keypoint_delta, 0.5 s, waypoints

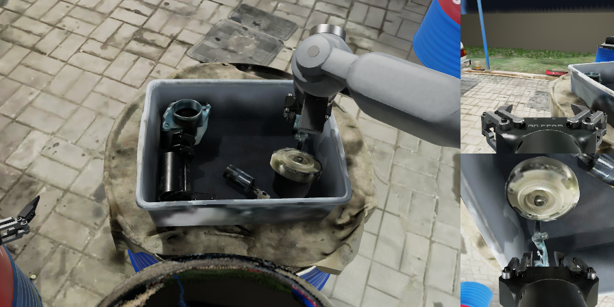R 192 758 634, 7 92 37, -98 -1 19, 39. L -348 700 413, 24 28 93, 97 -1 -24, 102. Camera 848, 4 81 58, 100 -5 0

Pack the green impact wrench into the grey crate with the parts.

R502515505462501507539502492
